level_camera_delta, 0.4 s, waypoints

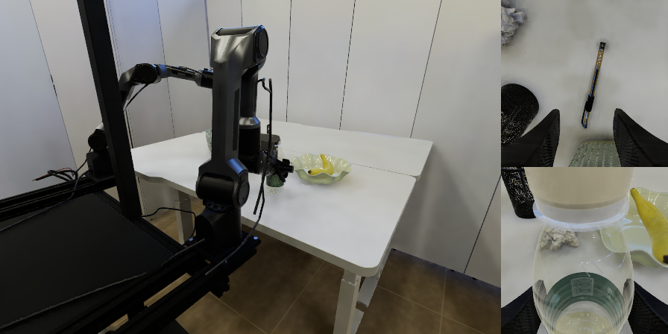R 78 293 762, 38 40 83, 91 -1 -42, 61. L -52 261 971, 15 98 15, -97 17 -17, 43. Camera 376, 0 36 93, 100 1 0

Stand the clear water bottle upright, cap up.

R501496501503500499459 L503508485504518504501
